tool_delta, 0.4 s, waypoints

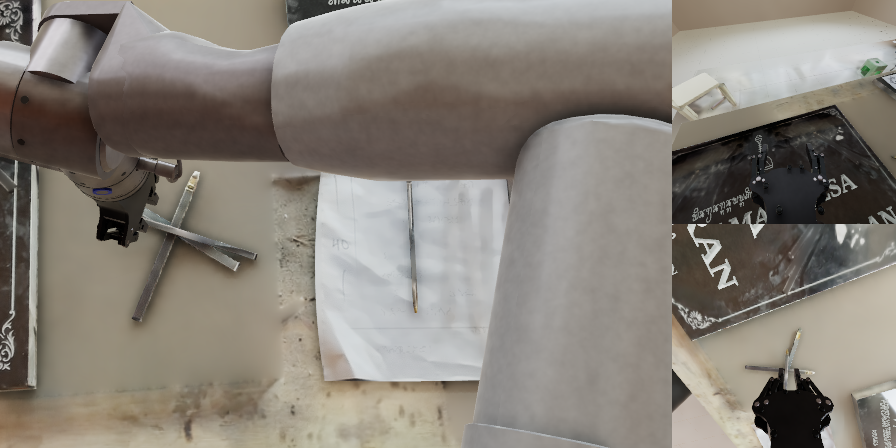R -171 708 192, -3 100 1, 28 0 96, 19. L -533 619 294, 16 57 81, 98 2 -21, 70. Camera 757, 1 97 25, 100 -1 0

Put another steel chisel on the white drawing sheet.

R500498527500508500501
